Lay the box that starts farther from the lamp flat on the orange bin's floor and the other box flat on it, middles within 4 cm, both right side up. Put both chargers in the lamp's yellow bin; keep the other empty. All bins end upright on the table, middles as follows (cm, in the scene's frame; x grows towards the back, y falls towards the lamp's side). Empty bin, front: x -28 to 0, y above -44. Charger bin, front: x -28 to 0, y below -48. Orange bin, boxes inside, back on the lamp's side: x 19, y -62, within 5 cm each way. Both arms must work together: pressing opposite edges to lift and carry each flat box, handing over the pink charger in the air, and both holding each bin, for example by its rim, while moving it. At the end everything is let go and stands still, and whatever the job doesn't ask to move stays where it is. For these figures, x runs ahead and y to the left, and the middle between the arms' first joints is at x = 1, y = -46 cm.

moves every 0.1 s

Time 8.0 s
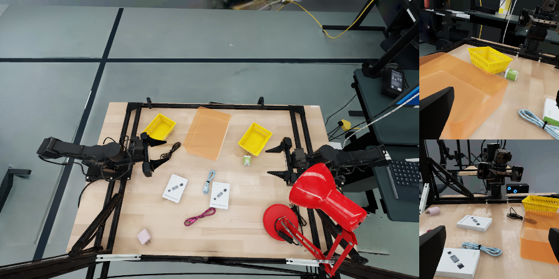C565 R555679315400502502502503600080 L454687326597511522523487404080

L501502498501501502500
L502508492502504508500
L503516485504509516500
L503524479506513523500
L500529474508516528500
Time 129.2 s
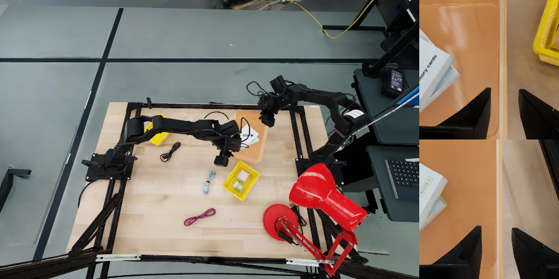C565 R563715389459591509530505595021 L525716335551585486468504405021

R501488499 L498488501
R502485499 L497485500
R502489500 L498489501
R502489500501500500508 L498490500500500500509
R502488499500500500508 L498487500500500500509
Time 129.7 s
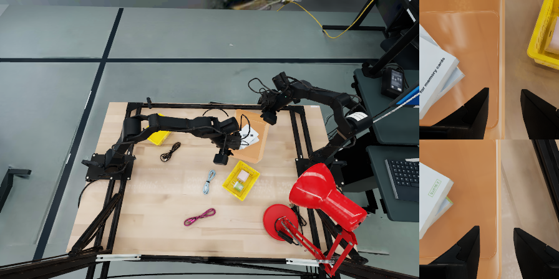C565 R564709389459591509530505595026 L525711335551585486469503405027

R502485499500500500505 L498485500500500500505
R502485499 L498485500
R502486499 L497488500
R501486500 L498487500
R500486500 L499486501
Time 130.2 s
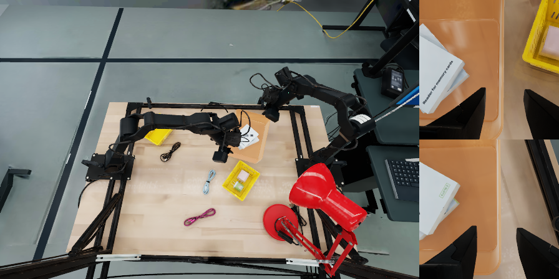C565 R565702389459591509530505595029 L524704335551585486469503405030

R500485499 L500484500
R501485499 L500484499
R501486500 L499486500
R500493500 L499492500
hold
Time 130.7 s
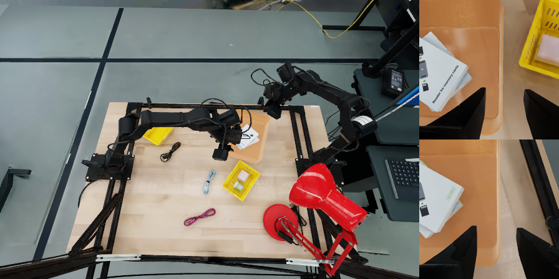C565 R565697389459591509530504595029 L524698335551585486469503405030

hold
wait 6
L498500503
L492501511502501501500
L484500520503501502500
L475500530504502502500
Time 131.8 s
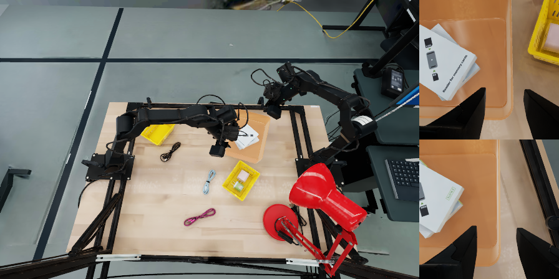C565 R565697389459591509530504595029 L519697341550586488468505406030

L465500537504502503500
L456500543505503504500
L447501544505503504500
L439502543505504504500
L433503539504504505500
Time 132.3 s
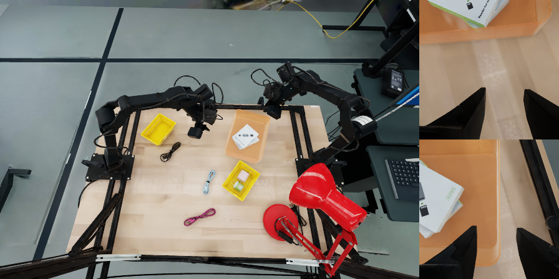C565 R565697389459591509530504595029 L493697362544589492462510408030

L428504533504505505500
L425504527503505504500
L423506519503505503500
L424508510502505503500
L427510502501504503500
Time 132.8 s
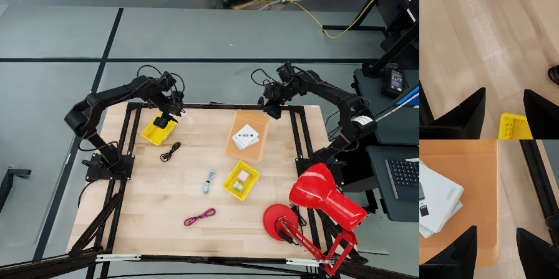C565 R565697389459591509530504595029 L455699372538592492454511412030

L432510494501504501500
L438511488501505500500
L445511484501505500500
L453512480500504499500
L461512479500503498500
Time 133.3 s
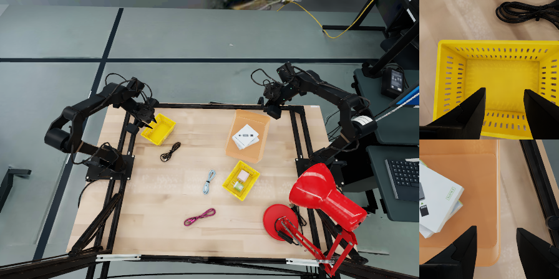C565 R565697389459591509530504595029 L427703365539592490448512416030

L469511479500503498500
L475510480501502498500
L482508483
L488506488500501499500
L493504493
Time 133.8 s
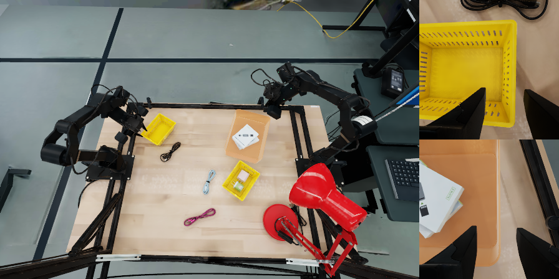C565 R565697389459591509530504595029 L417707356541590489446514417030

L497502497
hold
hold
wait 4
R498500502
R490499506501502501500
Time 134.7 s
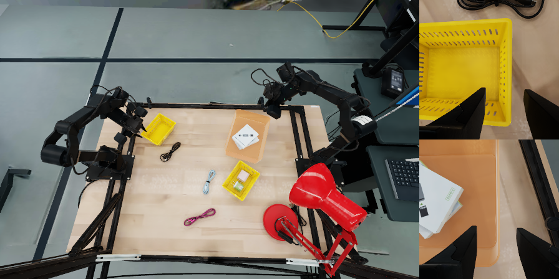C565 R564697389459591509530504595029 L417707356541590489446514417030

R480499512501503502500
R469499518502505504500
R459499523503506506500
R449499524502507507500
R439499523502508508500
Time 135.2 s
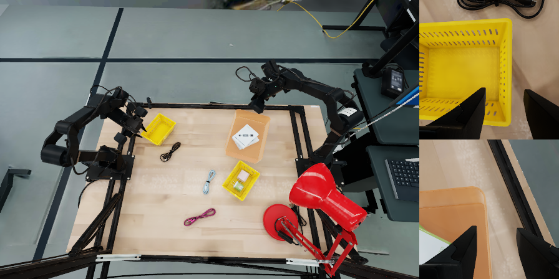C565 R544697399453587516539504592029 L417707356541590489446514417030

R430499520501508511500
R424501516500509513500
R418501510499509514500
R414503501498508515500
R413503493497507517500
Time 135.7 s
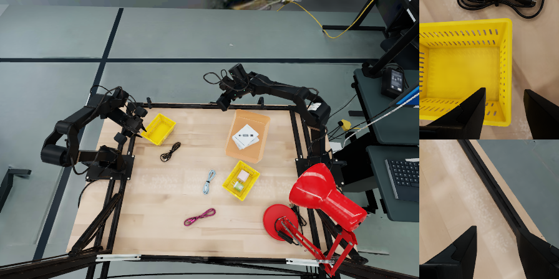C565 R504699403438575524551515585029 L417707356541590489446514417030

R415503486495506518500
R419504479493506518500
R425504473492505517500
R433504469492504516500
R441505467492502514500
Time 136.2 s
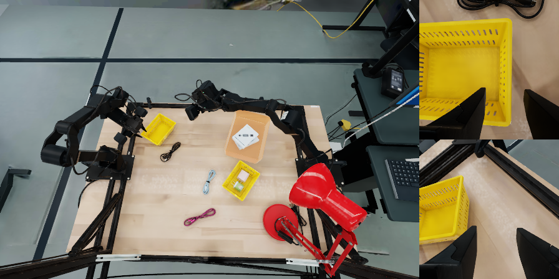C565 R467702389421558522551540577029 L417707356541590489446514417030

R451504469492502513500
R462503474493501511500
R473503479495501508500
R485502488497501504500
R494501495
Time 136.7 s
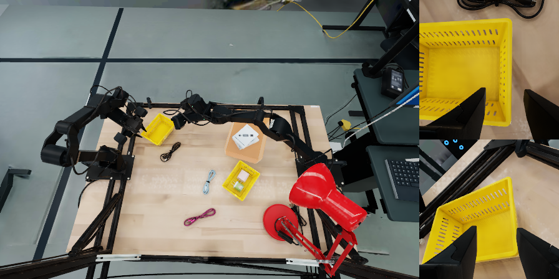C565 R453704379415549519546552572029 L417707356541590489446514417030

hold
hold
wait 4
R498504500 L501505500
R497508501 L501508500
R497510502 L501510500500501500500
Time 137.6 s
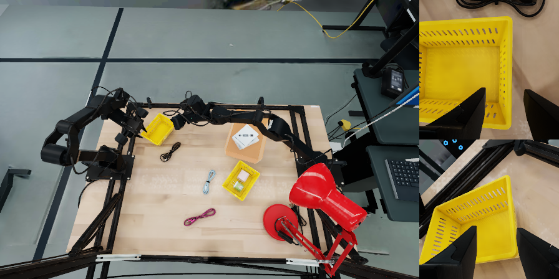C565 R452706379415549519546553571029 L417709356541590489446514417030

R497506501 L501507500
R497504500 L501506499
R497505501 L501507499
R497507500 L501507500
R498506500 L501507500
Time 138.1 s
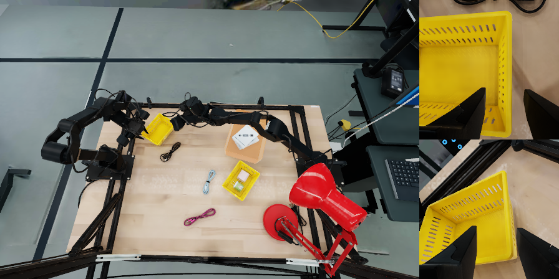C565 R451709379415549519546552571029 L417713356541590489445515418030

R498505501 L501505500
R498504501 L500505500
R498504501 L500505500
R498504500 L501505500
R499503500 L501503499
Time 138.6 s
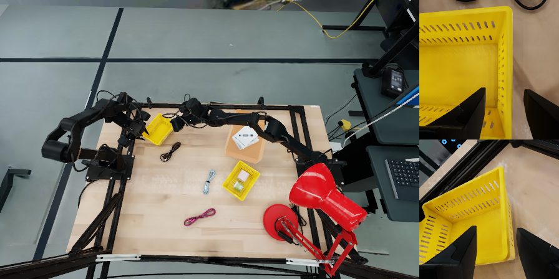C565 R450712380415549519546552571029 L418715356541590489445515418030

R499503500 L500503500
R499503501 L500504500
R498504500 L501505500
R498505500 L501505500
R498505501 L501505500
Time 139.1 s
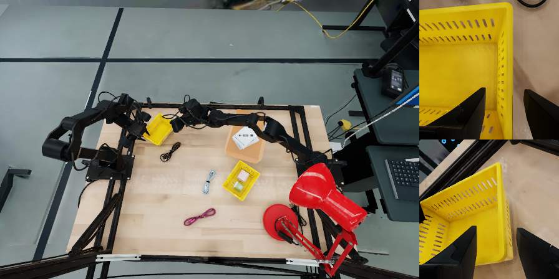C565 R449714380415549519546552571029 L418717356541590489445515418030

R498503501 L500505499
R499503500 L501504499
R499503500 L501503499
R499502500500500500471 L501501500500500499471
R500500501500500500471 L500501500500500500471
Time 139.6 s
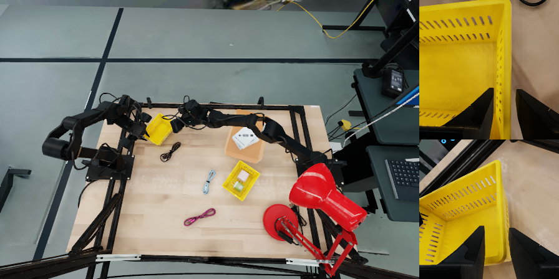C565 R449715380415549519546552571012 L418719356542590489445515417012

R500499500500500500484 L500501500500500500483
R500501499500500500494 L500500500500500500494
R500500499500500500494 L500500500500500500494
R500500499500500500494 L500500500500500500494
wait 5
R501496499 L501495499
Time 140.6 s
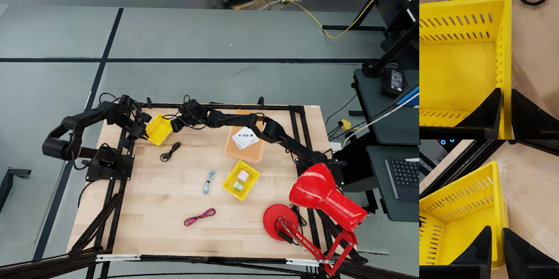C565 R449715380415549520547552571006 L418718356541590489445515418007

R502491499 L502490499
R503486498 L503486499
R504484499 L503485499
R503486500 L503488499
R503486499 L503488499
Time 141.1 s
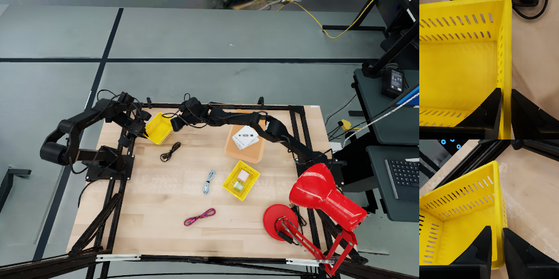C565 R450710379415549520547552571006 L419713355541590488445514418007

R504486499 L503486498
R503486499 L503487498
R504488495 L504490495
R506490493 L506491492
R506489491 L507491490
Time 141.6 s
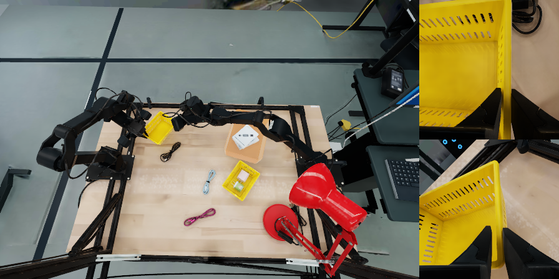C565 R452704376415550519547552571006 L422707352541590488445514418007

R506489491 L507490490
R504493495 L504494495
R504493494 L504496494
R505494491 L506496491
R506494488 L507496488
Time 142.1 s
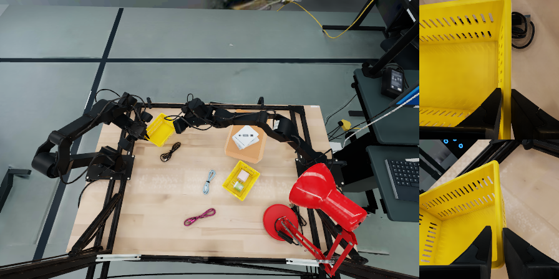C565 R455702372415550519547552572006 L424705347541591489445514418006

R506494488 L507496488
R506494488 L507496487
R506495489 L507496487
R506495488 L506498488
R506497488 L506499487
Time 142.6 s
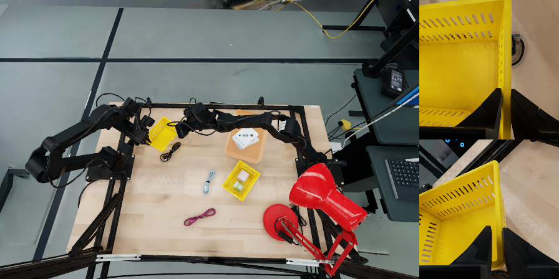C565 R458701366415550520547552572006 L428703341541591489445514418006

R506498488 L506500487
R506497488 L507500487
R506496489 L507499487500500499495
R506497488 L506499487
R505497489499500501494 L506499487
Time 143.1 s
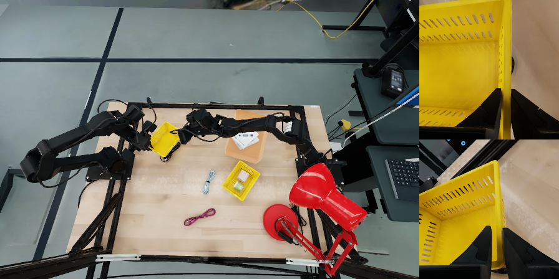C565 R462701359415550519547552572006 L431703335541591489445515418006

R504497490 L506500490
R505498491 L506500489
R506497489 L506500488
R506496488 L506500487
R506497489 L506500487499499500495
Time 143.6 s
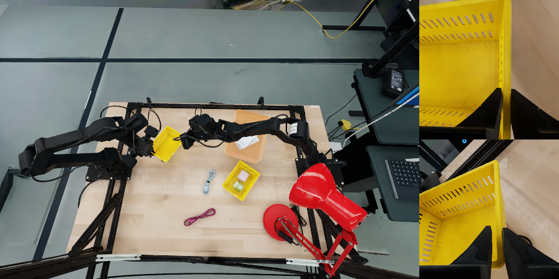C565 R465701353415550519547552572006 L434703329541591489445515418006

R505497489 L507500487
R505497488 L507500487
R506496488 L506500487
R505496491 L505499489
R505496491 L506499490
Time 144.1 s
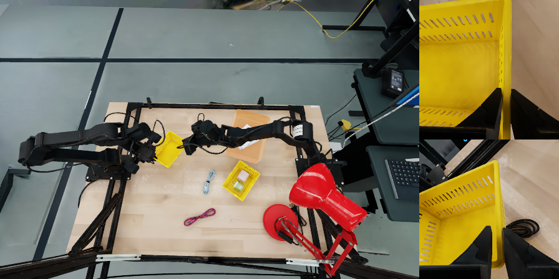C565 R468701347415550519547552572006 L437703322541591489445515418006

R505496490 L507499489
R506496489 L507500487
R506497488 L507500487
R506497488 L507500487
R506497488 L507499487499500499495
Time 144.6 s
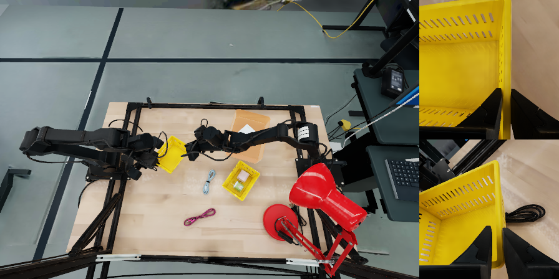C565 R471701340415550519547551572006 L440703316541591490445515418006

R506496489 L507499488
R505495491 L506499490
R505498491 L506501490
R505498490 L507501488
R505499488 L507502487
